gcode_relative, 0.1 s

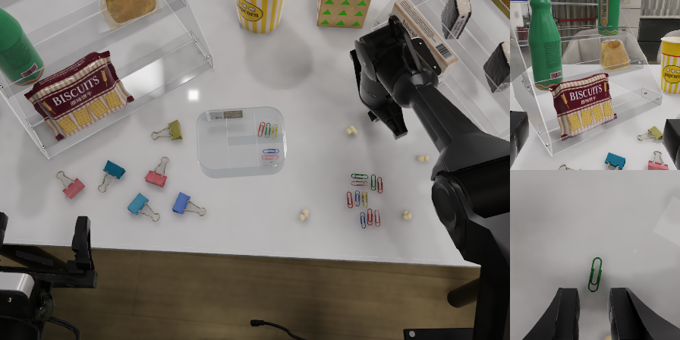R 446 -185 35, 12 -16 -98, -91 -42 -5, 17. L 180 289 178, 100 -1 -3, -1 -100 -6, 90. Camera 7 6 850, 36 1 -93, 4 -100 0

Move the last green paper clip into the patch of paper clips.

T1 G91 G1 X1.1 Y0.1 Z-0.5 A-0.1 B-0.1 C-1.4 S18.6
